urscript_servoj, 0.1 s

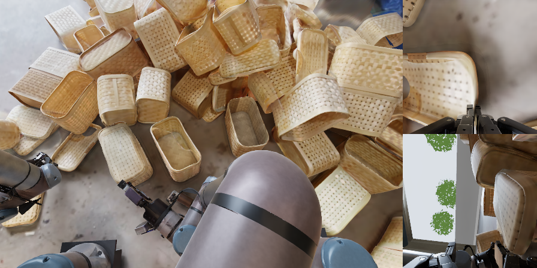R joints 147 -51 131 -83 98 85, 243 230 225, 65 76 5, 10 -2 -99, 55. L joints 120 -42 134 -196 -111 -37, 378 598 42, 38 -18 -91, -82 38 -42, 5. Camera 84 1 956, 42 -4 -91, -5 -100 2
servoj([2.5717, -0.8857, 2.2846, -1.4484, 1.7186, 1.4841]) # right
rq_move(94) # right
servoj([2.1020, -0.7288, 2.3329, -3.4191, -1.9287, -0.6373]) # left
rq_move(242) # left

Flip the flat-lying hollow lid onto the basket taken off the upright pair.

servoj([2.4680, -1.0373, 2.3744, -1.3772, 1.5371, 1.3593]) # right
servoj([2.1856, -0.7868, 2.3755, -3.3759, -1.9473, -0.5513]) # left
rq_move(255) # left
